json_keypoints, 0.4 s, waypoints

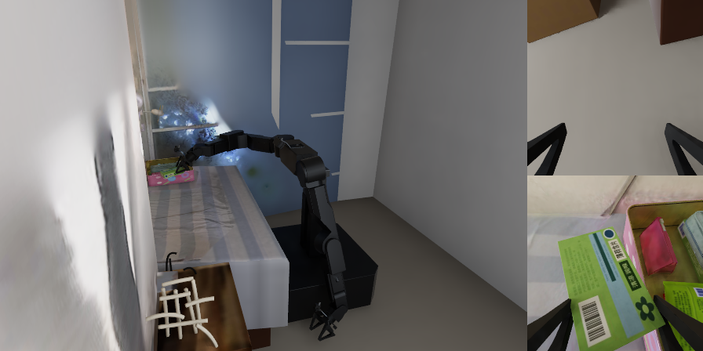R 720 -350 113, 76 -5 -65, -3 -100 4, 76. L 156 455 -492, 79 20 -58, 0 -95 -32, 99. Base. Camera 717 1547 796, -25 -90 -37, -96 27 0
{"right": {"points": [629.8, -343.8, 191.9, 722.0, -301.8, 111.8, 718.9, -397.4, 115.2]}, "left": {"points": [61.7, 430.9, -421.8, 156.3, 398.4, -510.9, 156.3, 511.2, -472.4]}, "base": [0.0, 0.0, 0.000]}

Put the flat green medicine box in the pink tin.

{"right": {"points": [604.8, -410.9, 201.6, 697.3, -404.1, 120.0, 685.1, -461.1, 122.2]}, "left": {"points": [61.4, 430.9, -421.7, 156.1, 398.4, -510.8, 156.0, 511.3, -472.3]}}
